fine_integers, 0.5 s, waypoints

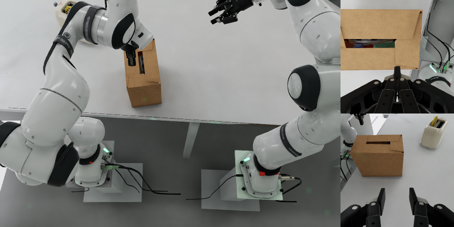R 498 -116 317, -17 80 -58, 98 20 0, 42. L 275 196 277, -3 2 -100, -98 -20 2, 0. Camera -313 19 1129, 41 2 -91, 6 -100 1
49794,-11586,31714,-14463,-17758,-7499,4222,27457,19581,27668,-24353,19825,546,0

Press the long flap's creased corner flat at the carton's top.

49780,-11598,31711,-14454,-17772,-7494,4242,29709,32402,29643,-23983,19956,436,35
